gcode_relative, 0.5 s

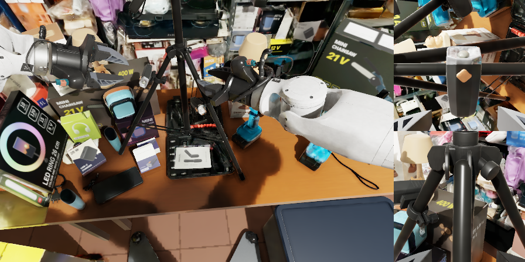R 554 -29 374, 63 73 -26, 76 -65 1, 44. L 569 194 394, 36 -77 -52, -16 49 -85, 55. Camera 104 -1 790, 57 0 -82, 0 -100 0

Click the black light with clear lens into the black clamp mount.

T1 G91 G1 X-11.1 Y-13.5 Z5.2 A0.1 B0.0 C-0.1 S44.5
T2 G91 G1 X-0.1 Y-2.1 Z-1.5 A0.1 B0.1 C-0.1 S55.3
